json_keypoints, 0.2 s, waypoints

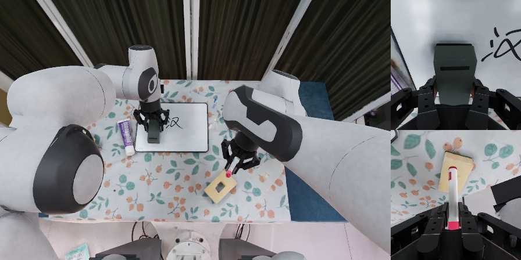R 339 -137 159, -50 28 -82, -51 -86 1, 14. L 523 147 42, -43 0 -90, 0 -100 0, 45. Camera 181 -16 858, 38 0 -92, 1 -100 1
{"right": {"points": [398.4, -171.0, 257.1, 347.3, -122.6, 158.3, 330.1, -152.0, 158.7]}, "left": {"points": [574.1, 147.3, 150.4, 523.0, 114.3, 42.0, 522.7, 179.2, 41.8]}}

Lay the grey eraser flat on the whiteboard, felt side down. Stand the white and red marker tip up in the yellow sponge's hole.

{"right": {"points": [396.5, -179.7, 242.3, 336.6, -124.6, 153.5, 324.9, -140.9, 153.6]}, "left": {"points": [574.6, 145.0, 146.0, 524.1, 100.0, 37.1, 523.7, 189.9, 37.2]}}
